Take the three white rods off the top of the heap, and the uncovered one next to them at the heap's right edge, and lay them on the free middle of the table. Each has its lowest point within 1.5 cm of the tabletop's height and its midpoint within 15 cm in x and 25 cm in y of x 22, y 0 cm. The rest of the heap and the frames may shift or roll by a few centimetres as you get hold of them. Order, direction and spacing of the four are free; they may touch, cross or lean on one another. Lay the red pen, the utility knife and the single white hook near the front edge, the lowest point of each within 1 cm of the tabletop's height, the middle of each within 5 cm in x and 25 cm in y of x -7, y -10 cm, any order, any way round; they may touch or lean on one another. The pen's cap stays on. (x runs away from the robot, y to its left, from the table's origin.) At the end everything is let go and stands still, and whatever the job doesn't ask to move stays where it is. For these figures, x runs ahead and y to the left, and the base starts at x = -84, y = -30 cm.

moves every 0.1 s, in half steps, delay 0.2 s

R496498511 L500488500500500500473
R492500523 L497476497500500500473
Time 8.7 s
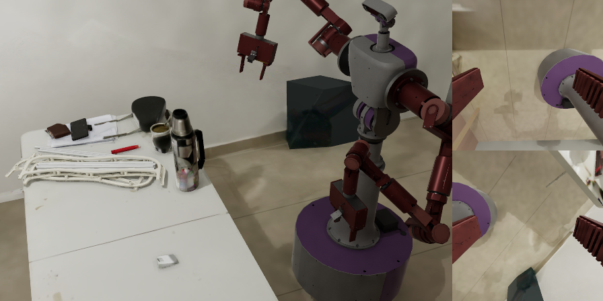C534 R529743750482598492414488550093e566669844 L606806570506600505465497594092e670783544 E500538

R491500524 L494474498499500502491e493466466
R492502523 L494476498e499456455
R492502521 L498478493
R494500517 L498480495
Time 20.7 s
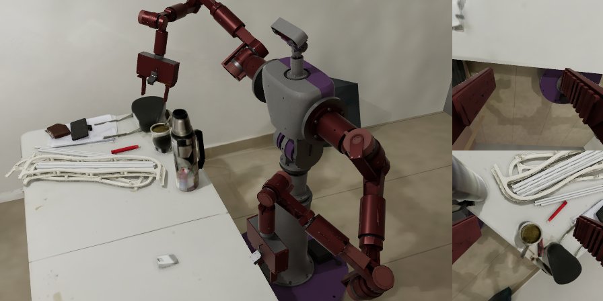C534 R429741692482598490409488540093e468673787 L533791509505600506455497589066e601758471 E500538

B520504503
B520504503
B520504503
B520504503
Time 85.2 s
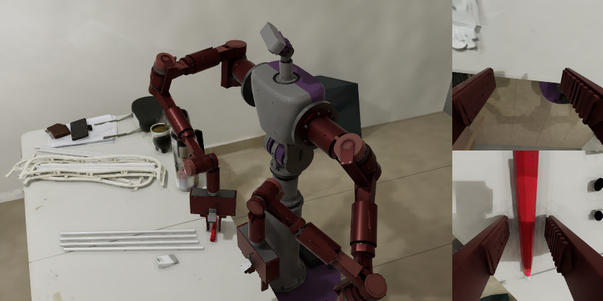C534 R491817584500600499400500508035e442702651 L526791501505600506453498588066e595758465 E480554

R500472500e488514510
R500472498
R500472500
R500472500
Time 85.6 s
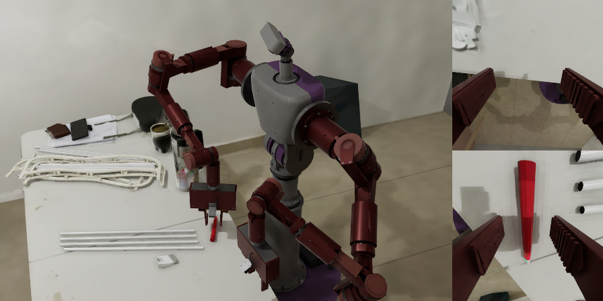C534 R491811584500600500400500508045e441702653 L526791501505600506453498588066e595758465 E480554

R498472498e495504507
R498472498e493508507
R500484500
hold
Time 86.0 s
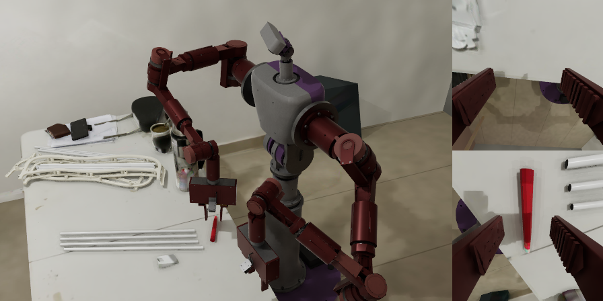C534 R491804584500600499400500508045e440700654 L526791501505600506453498588066e595758465 E480554

hold
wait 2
R494500501e498498502
R475498506e490496513
R450496513500502502500e480496527
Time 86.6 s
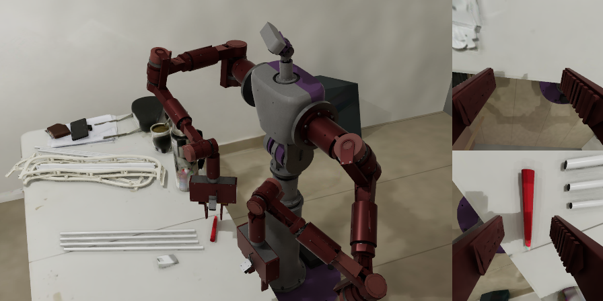C534 R491803584500600499400500508045e440701654 L526791501505600506453498588066e595758465 E480554

R426494521499504504500e470494542
R402492532e461492561
R384490544501504504500e457490574
R368488557501506504500e452488592
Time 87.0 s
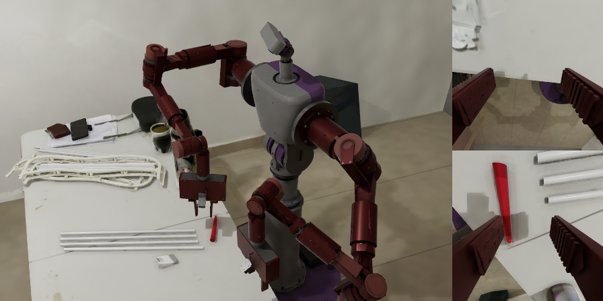C534 R482803587500600499400500510045e435700660 L526791501505600506453498588066e595758465 E480554

R362486571499506504500e454486606
R352482587499508504500e455484625
R351480605501508504500e464486636
R353480622499508504500e472488647
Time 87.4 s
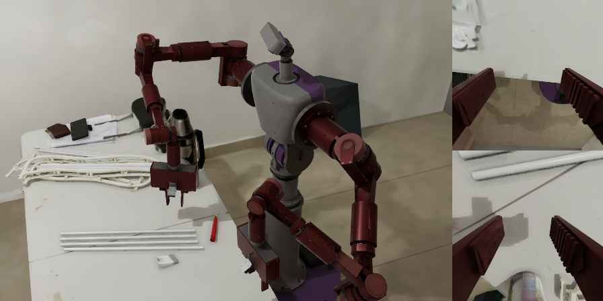C534 R451800601496600500401496513045e425697683 L526791501505600506453498588066e595758465 E480554

R361480635499508504500e484488659
R370480651500508502500e498492663
R385480661500508502500e513496670
R402482667498510502500e530500668
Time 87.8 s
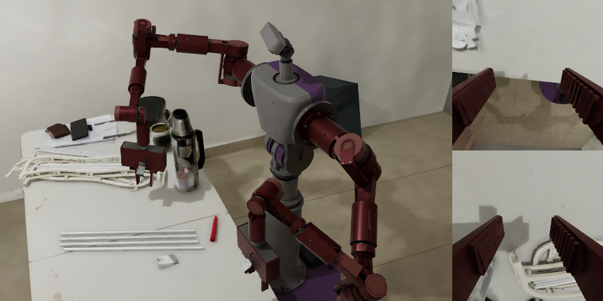C534 R421796627493600500402494517045e420694714 L526791501505600506453498588066e595758465 E480554

R422486672498510500500e546504667
R439490679498510500500e563512663
R460494672496508499500e576516653
R476498672494510497500e590520645
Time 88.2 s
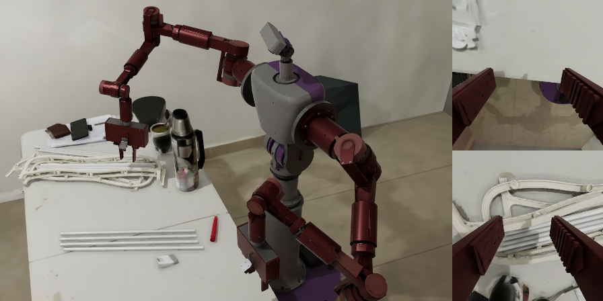C534 R402792663493600499403493522045e427695749 L526791501505600506453497588066e595758465 E480554

R494502665494508497500e600524632
R507506655494508497500e606530619
R522510641494508499500e610532603
R530512624494506499500e610532587
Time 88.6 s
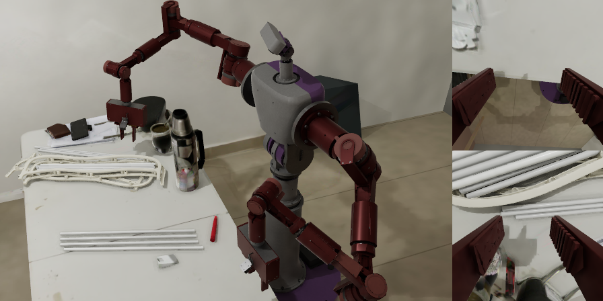C534 R398792699494600496404495526045e446699779 L526791501505600506453497588066e595758465 E480554

R538514611492506499500e610534573
R542516597492506499500e606534560
R544516583494506497500e596530547
R543516567494504497500e586528535
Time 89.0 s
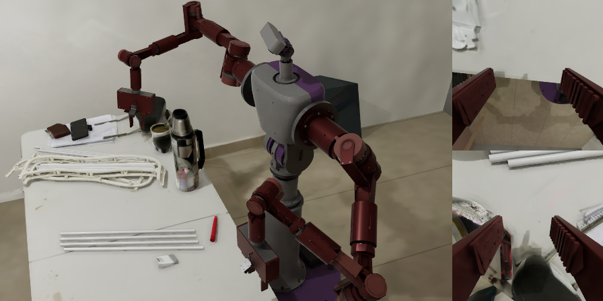C534 R404794724494599491405497530045e469706797 L526791501505600506453497588066e594758465 E480554

R535512550494502501500e575526525
R531510539496502499500e560520517
R524508528496502499500e543516510
R512504514e525510506
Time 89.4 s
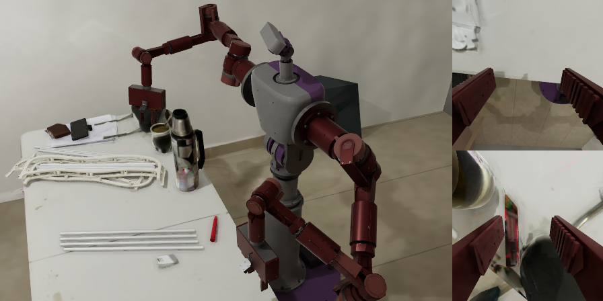C534 R413798738495599488405499532045e486712804 L526791501505600506453497588066e594758465 E480554

R503502505e508502501
hold
hold
hold
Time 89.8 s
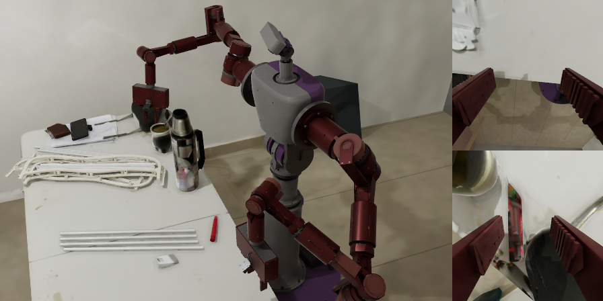C534 R416798741495599486406500533045e492714805 L525791501505600506453497588066e594758465 E480554

hold
R510508503
R517514507
R521518509500502500500
R515514506
R517514507
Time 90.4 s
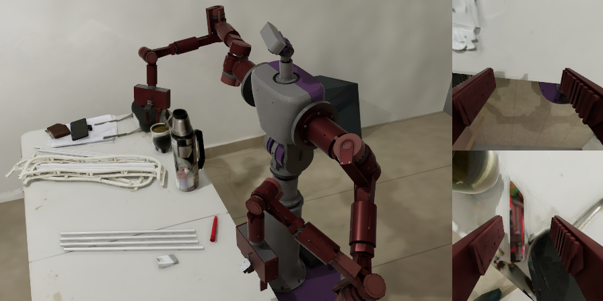C534 R418800742495599486406499533045e494714806 L525791501505600506453497588066e594758465 E480554

R519516507
R521518507500502500500
R515512506
R508518503
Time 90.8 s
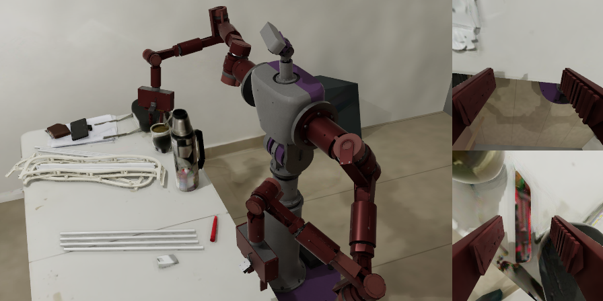C534 R421803743494599486406499534045e498715806 L525791501505600506453497588066e594758465 E480554

R502526500
R502530500
R500520500
R502520500
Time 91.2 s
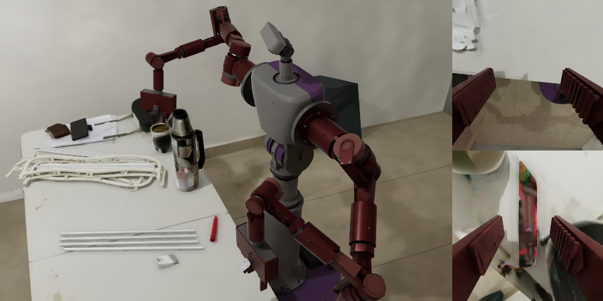C534 R423808744494599486406499534045e500715807 L525791501505600506453497588066e594758465 E480554

R500526500
R500528502
R500520500
R502516500
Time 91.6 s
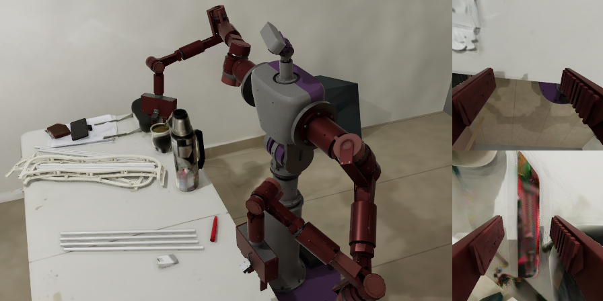C534 R423813743494599486406499534045e498714807 L525791501505600506453497588066e594758465 E480554

R500518500
R500518502
R500518502
R500510500500502498460
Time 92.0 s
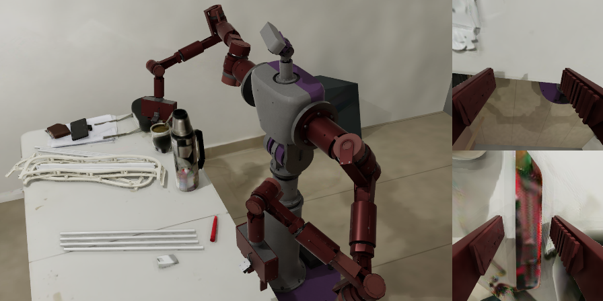C534 R423816743494599486406499534045e496713806 L525791501505600506453497588066e594758465 E480554

R502504500500502498460
R500500500500500500473e504510501
R500500500500500500474e504510501
R500500500500500500474
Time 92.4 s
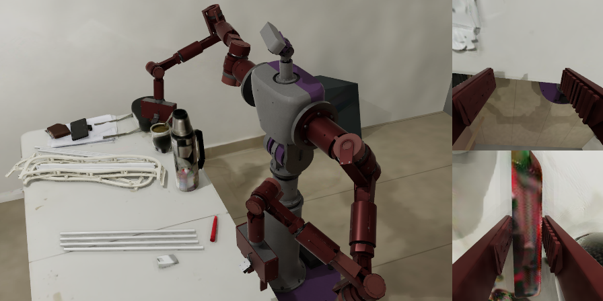C534 R423818744495599486406500535027e495712806 L525791501505600506453497588066e594758465 E480554

R498488500
R500478502
R498472502
R498472500
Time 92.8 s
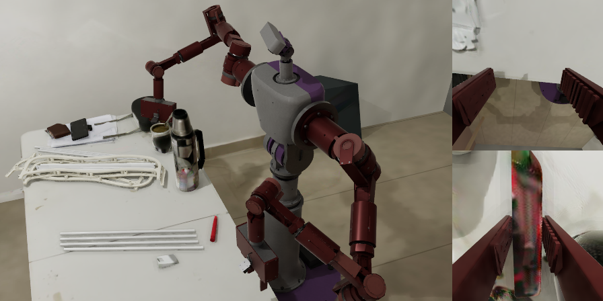C534 R423818744495599487406500535027e495713806 L525791501505600506453497588066e594758465 E480554

R498472500
R498472500
R496474499
R496474499
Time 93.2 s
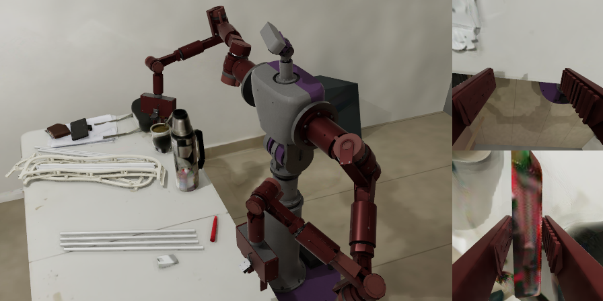C534 R423811745495599487406500535027e498715806 L525791501505600506453497588066e594758465 E480554

R494474499
R492474497
R492472497
R492472497
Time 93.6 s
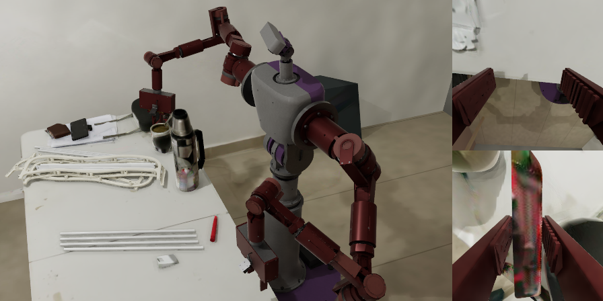C534 R422806745495599487406500535027e499716807 L525791501505600506453497588066e594758465 E480554

R492474497
R492474497
R494476499
R487486494
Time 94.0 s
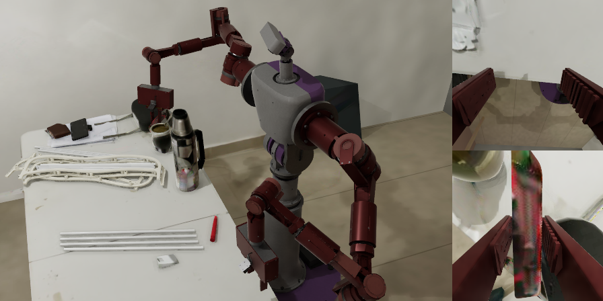C534 R421800744495599487406500535027e498716806 L525791501505600506453497588066e594758465 E480554

R479492489
R475492488
R475492488
R476492486
